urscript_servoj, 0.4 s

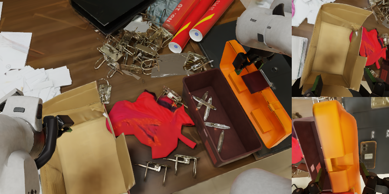R joints -64 -1 36 -135 6 132 -30, 441 -510 277, 0 8 -100, 0 -100 -8, 76. L joints -4 -44 -21 -161 -22 136 -29, 360 137 381, 29 -14 -95, 35 -90 24, 88. Camera 73 -13 1049, 44 -15 -89, -33 -94 0
servoj([-1.1120, -0.0260, 0.6368, -2.3586, 0.1123, 2.3014, -0.5237]) # right
rq_move(34) # right
servoj([-0.0761, -0.7624, -0.3593, -2.8093, -0.3894, 2.3781, -0.5147]) # left
rq_move(0) # left

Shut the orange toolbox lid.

servoj([-1.0691, -0.1559, 0.7913, -2.5305, -0.1825, 2.4784, -0.1067]) # right
rq_move(33) # right
rq_move(1) # left
